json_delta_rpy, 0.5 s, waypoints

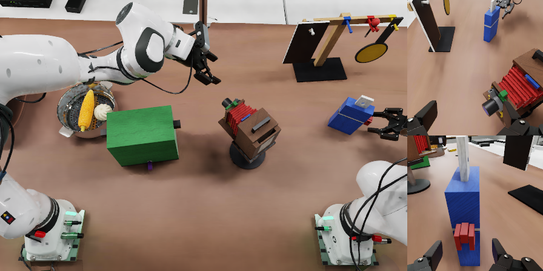R 382 -677 107, 34 82 -47, 92 -38 0, 72. L 439 -49 341, 7 -70 -71, -99 -10 0, 89. Camera -151 -7 1105, 42 0 -91, 2 -100 1

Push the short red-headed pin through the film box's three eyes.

{"right": {"position": {"x": 15.2, "y": 37.8, "z": -20.8}, "rotation": {"roll": 0.0, "pitch": 0.1, "yaw": -2.5}}, "left": {"position": {"x": 0.3, "y": -0.2, "z": 0.1}, "rotation": {"roll": -0.1, "pitch": 0.1, "yaw": 0.0}, "grip": 1.00}}
